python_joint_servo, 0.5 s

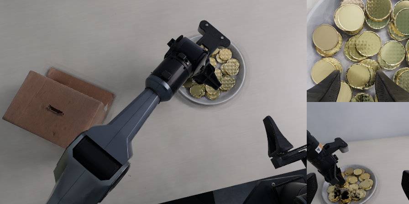R joints 1 1 -1 5 17 2, 180 -274 214, 97 15 -20, 13 -98 -14, 100. L joints -52 150 -133 -3 59 8, 366 -154 36, 17 -27 -95, -84 -54 0, 40. Camera 144 7 769, 20 -4 -98, -20 -98 0
right.servo_j([0.009, 0.012, -0.019, 0.095, 0.291, 0.038])
right.gripper.move(0.100)
left.servo_j([-0.904, 2.620, -2.316, -0.059, 1.037, 0.147])
left.gripper.move(0.040)

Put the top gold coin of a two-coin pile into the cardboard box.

left.servo_j([-0.900, 2.621, -2.297, -0.068, 1.010, 0.149])
